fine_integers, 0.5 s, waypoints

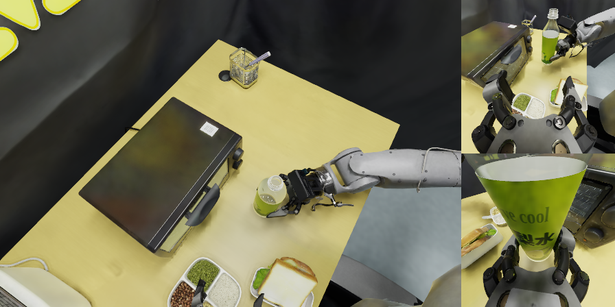R 351 -118 123, 61 76 -21, 78 -63 0, 69. L 314 88 234, 36 -90 -24, -93 -37 0, 100. Camera 327 67 765, 25 -36 -90, -83 -56 0
35107,-11793,12313,-18908,-8995,-15259,6873,31407,8763,23362,16966,-11453,13224,10010

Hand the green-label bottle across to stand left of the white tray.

34515,-2779,13658,-18033,-9947,-14578,6361,31395,8773,23342,16964,-11460,13211,10001
